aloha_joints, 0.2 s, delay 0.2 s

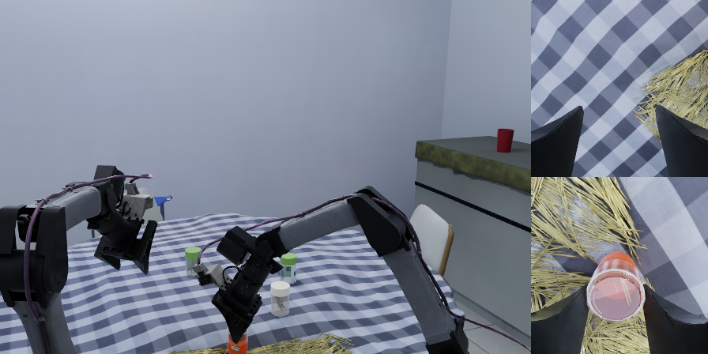R joints 56 120 93 -34 -5 -9, 265 36 42, 19 45 -87, 91 -41 -1, 48. L joints -13 73 69 -43 11 11, 317 268 203, 61 -34 -71, -49 -87 0, 70. Camera -832 165 676, 96 -17 -23, -18 -98 0
[-0.232, 1.274, 1.207, -0.749, 0.194, 0.201, 0.80, 0.973, 2.103, 1.618, -0.588, -0.091, -0.151, 0.55]

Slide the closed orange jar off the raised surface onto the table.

[-0.232, 1.274, 1.207, -0.750, 0.194, 0.201, 0.80, 0.974, 2.103, 1.615, -0.585, -0.088, -0.150, 0.86]
